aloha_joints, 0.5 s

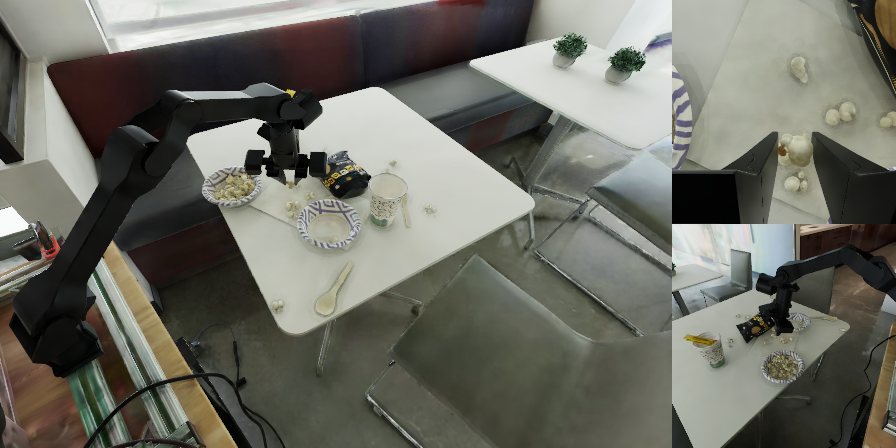R joints 10 144 123 -59 -7 -36, 516 109 67, 16 15 -97, 73 -69 2, 22. Camera 173 -423 622, 46 48 -75, 75 -66 3
[0.170, 2.505, 2.154, -1.033, -0.123, -0.632, 0.25]

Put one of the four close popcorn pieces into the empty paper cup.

[0.039, 2.351, 1.956, -0.722, -0.105, -0.365, 0.24]
